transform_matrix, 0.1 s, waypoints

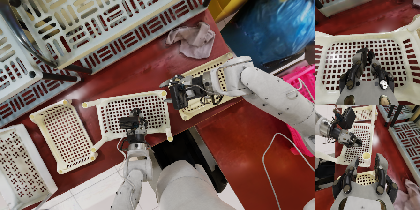R 360 -95 158, 22 86 -47, 97 -25 0, 47. L 341 43 37, 78 -32 -54, -38 -92 -1, 0. Camera 384 -79 733, -9 4 -100, -46 -89 0
right matrix: 0.113 0.969 0.218 0.360 0.455 -0.246 0.856 -0.095 0.883 0.003 -0.469 0.158; gripper: 0.047
left matrix: 0.500 -0.381 0.778 0.341 -0.214 -0.925 -0.315 0.043 0.839 -0.009 -0.544 0.037; gripper: 0.000

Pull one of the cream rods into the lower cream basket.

right matrix: 0.113 0.969 0.219 0.362 0.456 -0.246 0.855 -0.093 0.883 0.003 -0.470 0.156; gripper: 0.046
left matrix: 0.517 -0.381 0.767 0.339 -0.219 -0.925 -0.311 0.045 0.828 -0.007 -0.561 0.028
